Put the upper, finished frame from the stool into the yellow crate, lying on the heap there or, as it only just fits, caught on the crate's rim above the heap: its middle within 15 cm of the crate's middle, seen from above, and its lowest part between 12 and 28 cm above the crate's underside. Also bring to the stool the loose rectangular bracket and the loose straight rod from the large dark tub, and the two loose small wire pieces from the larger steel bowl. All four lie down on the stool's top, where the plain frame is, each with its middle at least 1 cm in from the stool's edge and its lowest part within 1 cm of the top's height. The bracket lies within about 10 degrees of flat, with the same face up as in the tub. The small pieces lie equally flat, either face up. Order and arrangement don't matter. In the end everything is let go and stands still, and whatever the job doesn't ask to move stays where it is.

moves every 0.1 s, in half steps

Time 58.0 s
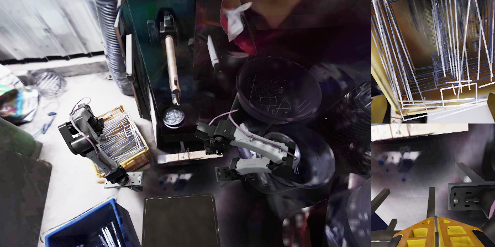C561 R530703318495600504599504512003 L373741362500600500467500595093

R425552397495426495498
R425554395494428493497
R429554392497426495497
R434554389497424495497
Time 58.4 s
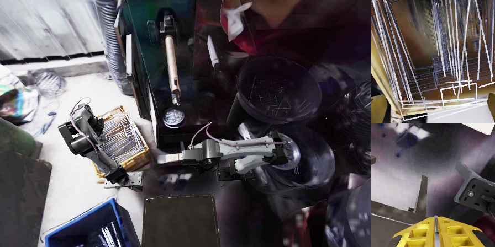C561 R520709301499600501585500553003 L373741362500600500467500595093

R447548382495422497497
R456542376496418499497
R464532368495416503498
R471528363495416503497
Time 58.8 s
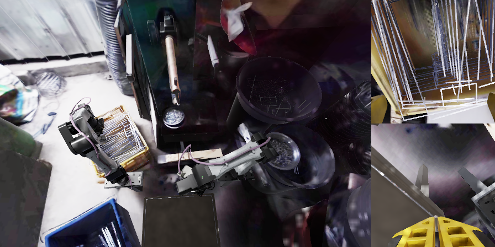C561 R515715281501600501552498585003 L373741362500600500467500595093

R477530362495416503497
R482534363496416501497
R481544371496426501498
R483550379496434501497
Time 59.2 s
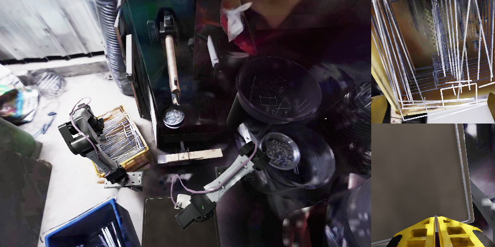C561 R514719262501600502516498599003 L373741362500600500467500595093

R483562399496456501497
R482568416496472501497
R483562438496486501497
R484554450496492501497
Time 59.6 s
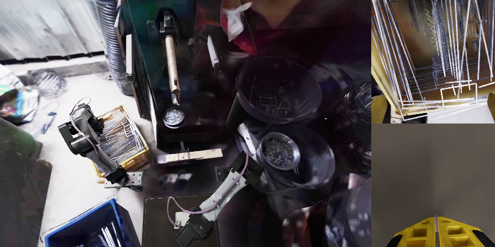C561 R513728248501600502497498600003 L373741362500600500467500595093

R486540460494496501497
R489532466
R490528473
R494524479
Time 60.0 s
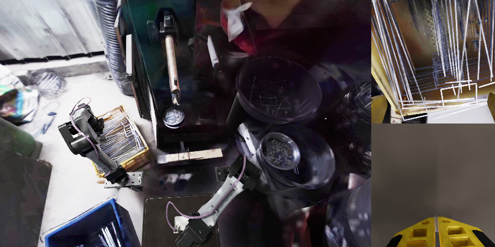C561 R512731245500600501495499600003 L373741362500600500467500595093

R497522484
R498520488
R498518488
R500518490
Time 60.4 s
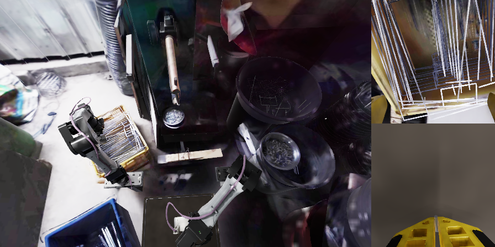C561 R511732244499600500495500600003 L373741362500600500467500595093

R500518490
R500518492
R500518492
R500518492
R500518492
R500518492
R501516494
R501510496
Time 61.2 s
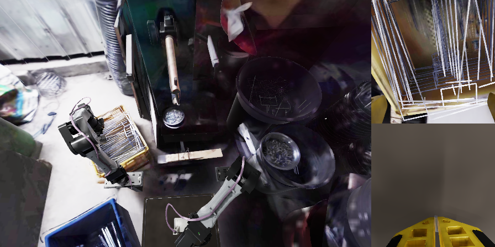C561 R511733243500600500495500600003 L373741362500600500467500595093

R500504498
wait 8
R500502498500500500533
R500502500500500500533
R500502498500500500523
